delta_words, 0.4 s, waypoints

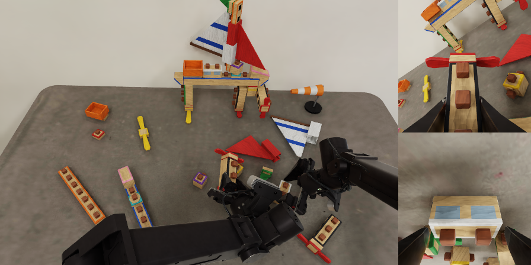R 251 678 361, -46 86 23, -46 0 -89, 75. L 85 577 338, -20 27 94, 81 58 1, 31. Camera 716, 1 76 65, 100 -1 0

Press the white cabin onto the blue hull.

R left 3 down 10 away 4 tipright 1 close 39 L right 0 close 31
